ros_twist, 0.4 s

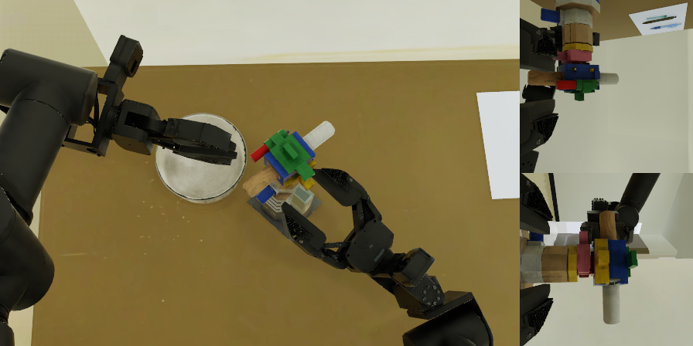R 391 -100 190, 68 69 25, 71 -70 0, 58. L 436 1 281, -33 -94 0, -2 1 100, 34. Camera 154 -16 1156, 27 -3 -96, -10 -100 0

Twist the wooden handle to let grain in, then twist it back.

right_twist: {linear: {x: -0.090, y: -0.021, z: 0.047}, angular: {x: 0.12, y: 0.55, z: 0.06}}
right_gripper: {position: 0.059}
left_twist: {linear: {x: 0.004, y: 0.080, z: -0.024}, angular: {x: -0.18, y: -0.58, z: 0.14}}
left_gripper: {position: 0.064}
